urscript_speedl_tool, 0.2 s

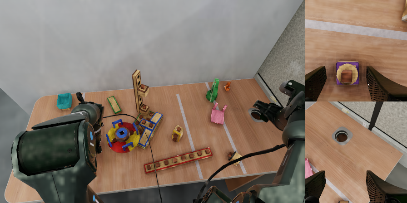R 376 460 264, 36 85 39, 74 1 -68, 56. L -228 635 259, -24 97 -8, -26 1 97, 56. Camera 657, 0 80 60, 100 0 0

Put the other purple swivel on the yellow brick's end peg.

speedl(in_tool([0.000, 0.000, 0.000, 0.00, 0.00, 0.00]), a=5) # right
rq_move(111) # right
speedl(in_tool([-0.001, 0.002, 0.006, 0.02, 0.02, -0.03]), a=5) # left
rq_move(215) # left
